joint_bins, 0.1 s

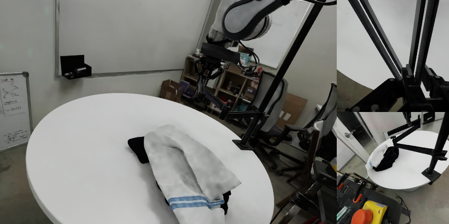R joints -25 38 5 -98 -17 144 55, 659 -262 241, 9 -16 -98, 89 47 0, 18. Camera 383 453 408, 44 -80 -41, -78 -56 27

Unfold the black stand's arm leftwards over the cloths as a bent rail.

128 123 131 119 127 132 121 0
